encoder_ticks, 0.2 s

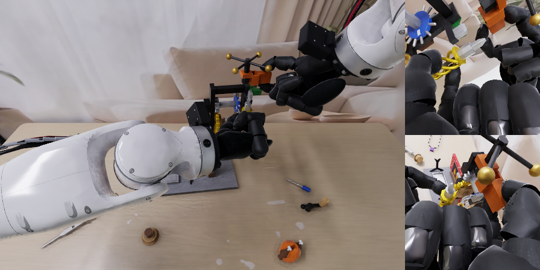R joints -9 -34 21 -100 163 31 -76, 545 -133 397, 79 60 -12, 14 1 99, 18, tips -6 -136 199, 10 -160 199, -4 -123 119, -5 -129 104, 21 -117 97. L joints 33 -58 -13 -105 146 -16 7, 500 -101 321, 93 -11 -34, -11 -99 3, 12, tips -8 146 201, 8 159 187, -4 127 108, 4 136 94, 15 128 80. Camera 161 -10 622, 70 1 -72, 0 -100 -1
1949,1656,2290,909,3903,2404,1187,18,-6,-136,199,10,-160,199,-4,-123,119,-5,-129,104,21,-117,97,2424,1387,1895,850,3710,1871,2125,12,-8,146,201,8,159,187,-4,127,108,4,136,94,15,128,80

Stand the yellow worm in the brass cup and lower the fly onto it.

1960,1659,2275,909,3904,2403,1191,0,-6,-136,199,10,-160,199,-4,-123,119,-5,-129,104,21,-117,96,2407,1370,1897,902,3713,1890,2146,0,-8,146,201,8,160,187,-4,127,108,4,136,94,15,128,80
